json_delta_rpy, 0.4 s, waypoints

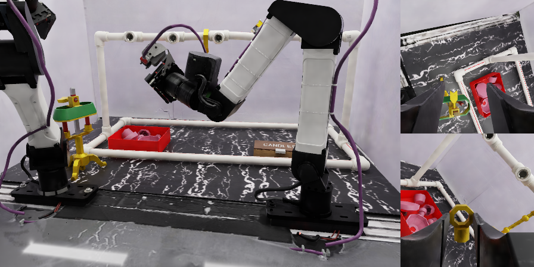R 213 87 265, 63 74 23, 43 -58 69, 34. L 157 423 376, 50 63 -60, 87 -31 39, 60. Camera -589 -155 383, 94 15 -31, 16 -99 0

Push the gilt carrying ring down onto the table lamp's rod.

{"right": {"position": {"x": -15.9, "y": 129.8, "z": 50.4}, "rotation": {"roll": 30.7, "pitch": 9.5, "yaw": 22.6}, "grip": 0.22}, "left": {"position": {"x": 0.1, "y": 0.1, "z": -0.1}}}
